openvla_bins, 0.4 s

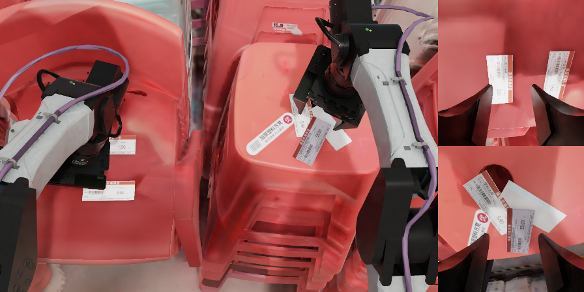R 177 -55 950, 0 18 98, 89 44 -8, 61. L -223 44 946, -40 36 85, -3 -92 38, 47. Camera 928, 6 -47 -88

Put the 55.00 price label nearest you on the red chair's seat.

127 130 129 128 129 129 179 128 128 128 128 128 128 139
